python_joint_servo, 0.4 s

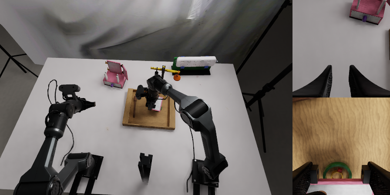R joints 37 125 -98 -1 61 -42, 360 -15 67, 5 6 -100, 98 -18 4, 72. L joints 12 58 -42 0 42 -1, 255 325 226, 62 6 -78, 9 -100 0, 22. Camera -119 -6 930, 51 2 -86, 5 -100 0
right.servo_j([0.654, 2.180, -1.713, -0.012, 1.069, -0.725])
right.gripper.move(0.072)
left.servo_j([0.205, 1.004, -0.726, 0.000, 0.727, -0.009])
left.gripper.move(0.022)

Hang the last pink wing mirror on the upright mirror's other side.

right.servo_j([0.580, 2.137, -1.683, 0.164, 1.032, -0.581])
right.gripper.move(0.031)
left.gripper.move(0.023)
